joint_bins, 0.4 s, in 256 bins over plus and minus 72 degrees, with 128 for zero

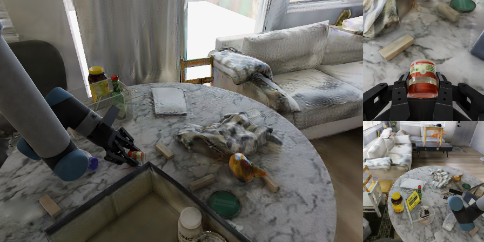R joints -186 -53 132 -199 -125 44, 518 -63 28, 36 -62 -70, -86 -50 0, 40. Camera 143 -511 572, 66 47 -58, 58 -82 0

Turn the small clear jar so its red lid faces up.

123 117 127 150 141 129 93
